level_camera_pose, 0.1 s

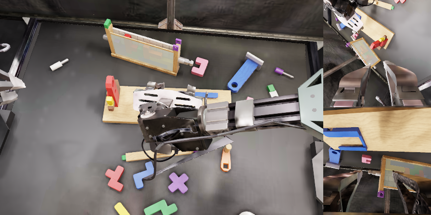R 29 608 340, 22 67 71, -97 12 19, 56. L -249 412 228, 51 79 34, -75 60 -28, 21. Camera 699, -1 90 43, 100 1 0
R507652335522567571403512519056 L438603307551579534425560472021

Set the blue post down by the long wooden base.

R515653338525569568404511524056 L438603307551579534425560472022
